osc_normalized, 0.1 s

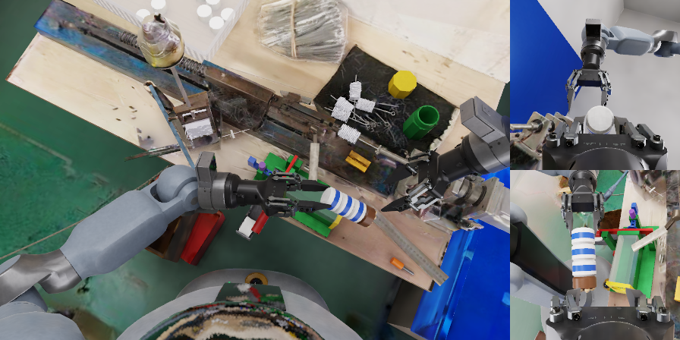R 303 -244 246, -24 57 -78, 90 -18 -41, 64. L 291 -129 250, -4 -98 21, -89 13 44, 41. Camera 116 -6 1044, 27 2 -96, 7 -100 0

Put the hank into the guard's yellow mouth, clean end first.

[-0.017, 0.009, 0.006, 0.009, 0.008, 0.007, -0.23, 0.000, 0.000, 0.000, 0.000, 0.000, 0.000, 0.42]
